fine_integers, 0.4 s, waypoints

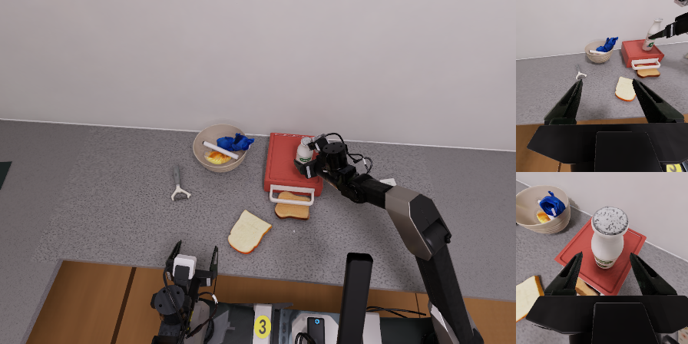R 488 39 160, 73 43 -52, 51 -86 0, 81. L 142 323 228, 97 -4 -23, -5 -100 -6, 89. Camera -102 147 1002, 53 5 -85, 8 -100 -1
48791,3897,15959,-24454,-6648,-13705,8122,14167,32325,22790,-24460,1231,-19471,8897

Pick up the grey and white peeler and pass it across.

44230,-3341,19421,-21784,-6870,-13831,7144,21687,34577,30450,-26692,-341,-15634,7449
